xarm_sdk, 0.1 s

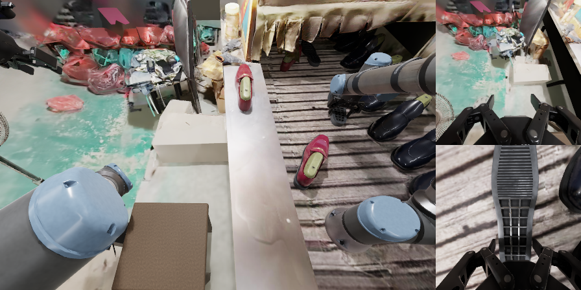R 559 -624 13, 0 0 -100, -30 -95 0, 87. L 370 524 414, 47 0 -88, -1 -100 0, 87. Camera -121 -19 752, 55 3 -83, 2 -100 -2
right.set_servo_cartesian([559.2, -623.7, 12.8, -179.9, 0.3, -17.6])
right.set_gripper_position(843)
left.set_servo_cartesian([370.2, 524.1, 414.0, -179.9, -28.2, -0.6])
left.set_gripper_position(847)

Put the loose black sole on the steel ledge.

right.set_servo_cartesian([559.0, -623.7, 12.6, -179.9, 0.3, -17.6])
right.set_gripper_position(462)
